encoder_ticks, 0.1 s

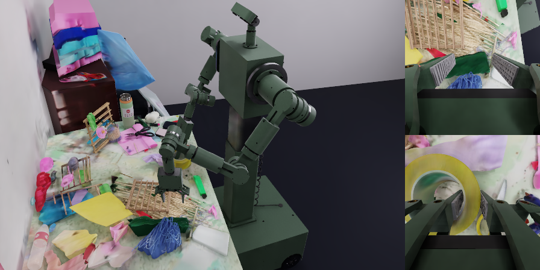R joints 124 -95 14 97 14 -103 -109, 397 -106 67, 33 4 -94, 14 -99 1, 31. L joints -127 -86 114 -85 -37 115 79, 528 307 151, -10 -24 -96, -92 39 0, 74. Torso joints 221. Base. Head 0 52. Camera 816 1442 1288, -29 -77 -56, -94 35 0
3455,969,2205,3148,2203,882,812,31,603,1071,3347,1083,1633,3355,2947,74,221,0,0,2048,2048,2639

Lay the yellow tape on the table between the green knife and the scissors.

3433,969,2179,3179,2194,873,833,0,603,1071,3347,1083,1633,3355,2947,76,221,0,0,2048,2048,2637
